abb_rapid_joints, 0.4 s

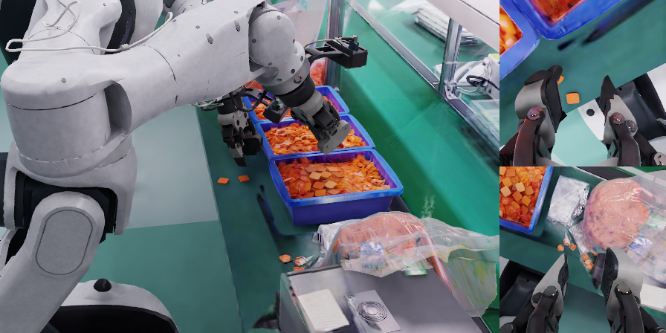R joints -15 3 27 -135 1 22 57, 380 -283 300, 54 21 -82, 36 -93 0, 36. L joints 32 -56 -3 -119 36 52 -68, 293 43 89, 26 -15 -95, -51 -86 0, 35. Camera 107 -1176 787, 14 85 -51, 99 -16 0
T_ROB_R: MoveAbsJ [-15.4,2.5,27.1,-134.5,1.1,21.9,57.2], vmax, fine, tool0;
T_ROB_R: g_MoveTo 35.7;
T_ROB_L: MoveAbsJ [32.2,-56.3,-3.5,-118.9,36.3,52.4,-68.3], vmax, fine, tool0;
T_ROB_L: g_MoveTo 35.4;

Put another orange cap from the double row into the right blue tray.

T_ROB_R: g_MoveTo 37.3;
T_ROB_L: MoveAbsJ [42.2,-51.3,-5.0,-121.6,42.1,53.2,-65.5], vmax, fine, tool0;
T_ROB_L: g_MoveTo 36.6;
